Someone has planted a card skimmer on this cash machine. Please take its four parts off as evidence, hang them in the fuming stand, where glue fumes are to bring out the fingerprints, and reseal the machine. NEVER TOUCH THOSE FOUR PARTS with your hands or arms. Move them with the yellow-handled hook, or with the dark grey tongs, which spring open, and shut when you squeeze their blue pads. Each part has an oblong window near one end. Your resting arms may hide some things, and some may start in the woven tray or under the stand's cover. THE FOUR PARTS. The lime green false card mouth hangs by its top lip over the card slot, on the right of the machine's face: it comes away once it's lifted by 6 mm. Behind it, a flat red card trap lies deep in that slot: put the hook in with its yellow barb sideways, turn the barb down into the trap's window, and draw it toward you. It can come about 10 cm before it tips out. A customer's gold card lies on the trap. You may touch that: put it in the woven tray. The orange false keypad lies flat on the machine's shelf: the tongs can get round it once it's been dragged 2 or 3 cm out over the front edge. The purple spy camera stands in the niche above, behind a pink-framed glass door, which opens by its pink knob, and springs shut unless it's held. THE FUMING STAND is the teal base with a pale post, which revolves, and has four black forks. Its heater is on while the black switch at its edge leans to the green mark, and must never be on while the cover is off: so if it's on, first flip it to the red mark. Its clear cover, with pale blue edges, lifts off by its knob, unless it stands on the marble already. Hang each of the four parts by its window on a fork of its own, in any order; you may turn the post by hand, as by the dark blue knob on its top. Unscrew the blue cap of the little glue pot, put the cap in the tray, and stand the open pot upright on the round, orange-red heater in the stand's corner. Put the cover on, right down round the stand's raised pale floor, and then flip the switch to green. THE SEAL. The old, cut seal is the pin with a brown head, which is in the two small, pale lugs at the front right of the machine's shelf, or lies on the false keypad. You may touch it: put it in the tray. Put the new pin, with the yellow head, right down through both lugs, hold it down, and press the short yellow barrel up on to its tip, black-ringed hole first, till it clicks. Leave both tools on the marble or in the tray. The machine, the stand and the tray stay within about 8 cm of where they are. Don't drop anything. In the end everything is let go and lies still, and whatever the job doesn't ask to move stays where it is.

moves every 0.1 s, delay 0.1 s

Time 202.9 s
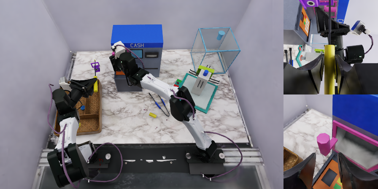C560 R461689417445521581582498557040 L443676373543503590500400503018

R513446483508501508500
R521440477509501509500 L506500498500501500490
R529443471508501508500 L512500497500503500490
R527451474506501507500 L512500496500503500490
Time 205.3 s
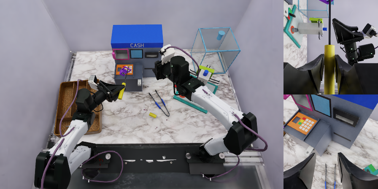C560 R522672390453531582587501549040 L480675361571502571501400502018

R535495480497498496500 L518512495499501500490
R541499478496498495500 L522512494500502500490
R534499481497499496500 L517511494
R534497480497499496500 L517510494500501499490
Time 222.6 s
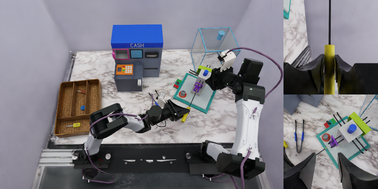C560 R581666367463552577589498545040 L561701341589503545502400502018

L501502501
L501502501
L501502500
L501502500
L501502500
L501502500
L501502500
L501502500
L501502500
L501502500
L501502501
L501502500
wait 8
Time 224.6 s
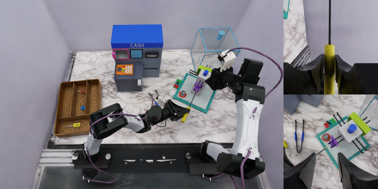C560 R581666367463552577589498545040 L561701341589503545502400503018

hold
hold
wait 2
R500499507506500504500 L494499493501500502490
R499499514512499507500 L489499487502499504490
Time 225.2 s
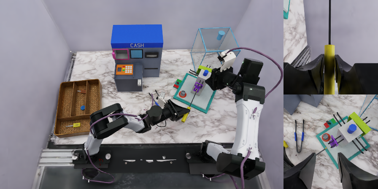C560 R581666368463552577589498545040 L561701341589503545502400503018

R498497519517499509500 L484499488503498508490
R497490522522499511500 L479498492505498513490
R497480525526499511500 L476494501508497517490
R497476526528498511500 L475494507509496521490
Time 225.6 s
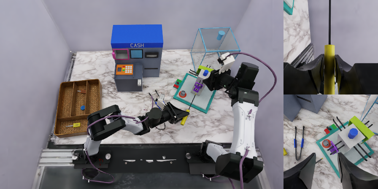C560 R581671372459542581590502544040 L559701337589507545507400501018

R498475519523498508500 L473502509509495525490
R499475512517498504500 L472510510509495529490
R499476505512498502500 L471512513509495531490
R499480502509499500500 L470509516509495531490
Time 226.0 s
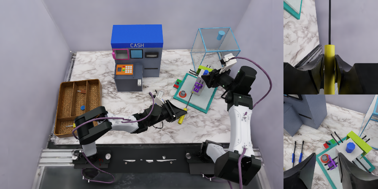C560 R580669378457525586590502544040 L555699337586518548524403493018

R500486499506499500500 L467503521510494530490
R500490498504500500500 L464500523511494530490
R500493498 L461500524511494530490
R500496498 L460499525510495530490
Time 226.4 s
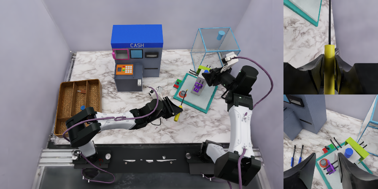C560 R580666378456520587589499545040 L550699342578533553547413486018

L459499525509495530490
R501502500 L459498525509495529490
R501502500 L458498525509495528490
R501502500 L456496525509495528490
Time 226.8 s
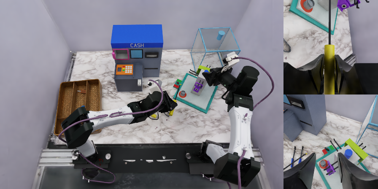C560 R580664378456519588589499545040 L543698349567545560566427481018

R500502500 L454494527509495528490
R500502500 L453491528509495528490
R500502500 L452490529509495528490
R500502500 L451491530509495529490
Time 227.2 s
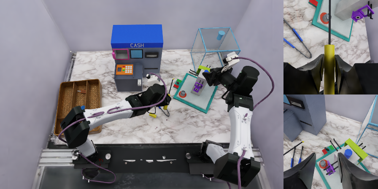C560 R580664378456519588589499545040 L535696358554552566580444479018

R500502500 L450493530509495529490
R500502500 L450495531508495530490
L452499529507495530490
R500502500 L456503526506496529490
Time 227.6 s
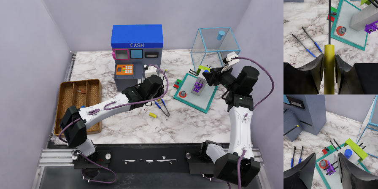C560 R580664378456519588589499545040 L526690367541554574590462477018

L461506521504496526490
L468509513502497521490
L471507511501497518490
L473505510501497516490
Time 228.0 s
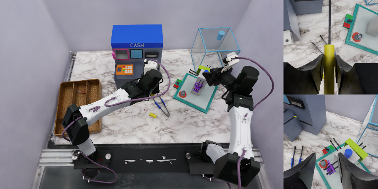C560 R580665378456519588589499545040 L519690373530555578595480478018

L474503511501497514490
L475503511502497513490
L476504510501497513490
L478504509501497513490
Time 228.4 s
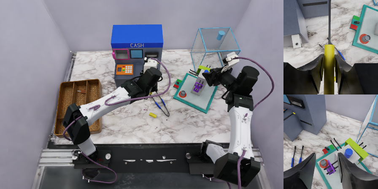C560 R580665378456520588589499545040 L516689376525555579597487478018

L478503509501497512490
L479504508500497511490
L480504506500497510490
L482505504499497508490
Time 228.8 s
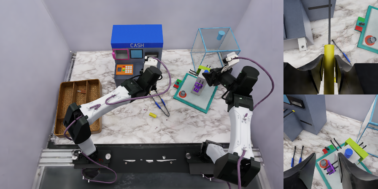C560 R580665378456520588589499545040 L514689378522555581597493478018

L484505503499497507490
L485506502499497507490
L485505502499497507490
L487505502499498506490
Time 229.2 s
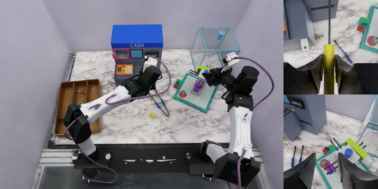C560 R580665378456520588589499545040 L513689378520555581598495479018

L491504501499498504490
L495502500
hold
hold
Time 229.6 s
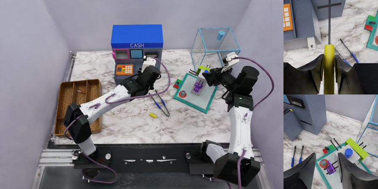C560 R580665378456520588589499545040 L510690379516557581598500481018

hold
L502499500
L502499500
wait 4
L501498505
L500497509
L500497513
L499497514
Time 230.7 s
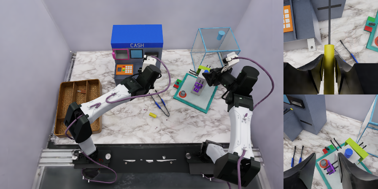C560 R580665378456520588589499545040 L510689380515556581598500482018

L500498514
L501498512499502501490
L502500507499503501490
L502502502499503501490
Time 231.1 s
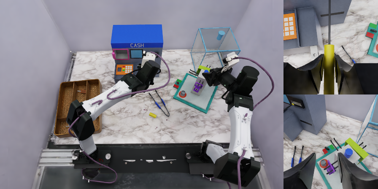C560 R580665378456520588589499545040 L509688385514555582599500484018

L502503498498503501490
L502503498498503500490
L502503498498503500490
L502503498498503500490
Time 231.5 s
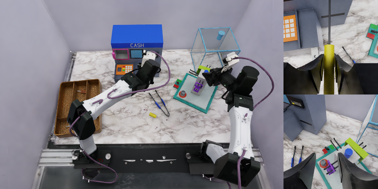C560 R580665378456520588589499545040 L509688386513555582599501483018

L502502498
L501502498
L500500502
L500499506
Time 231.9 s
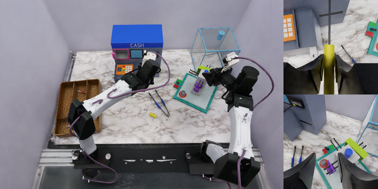C560 R580665378456520588589499545040 L510688385515556581598500481018

L499498510
L500497512
L500497511
L501497511
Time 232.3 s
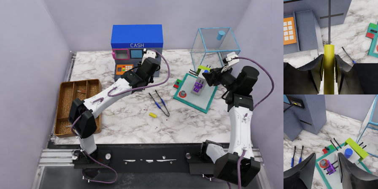C560 R580665378456520588589499545040 L510688388515557581598500481018

L500497510
L500497510
L500497510
L501496511
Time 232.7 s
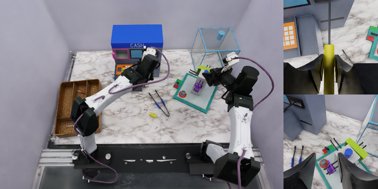C560 R580665378456520588589499545040 L510687392515557581598500481018

L501497507
L500498507
L500500507
L500499507
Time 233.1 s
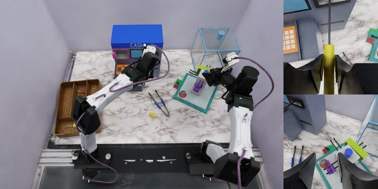C560 R580665378456520588589499545040 L510687394515557581598500481018

L501499508
L500499508
L501498507
L501499505
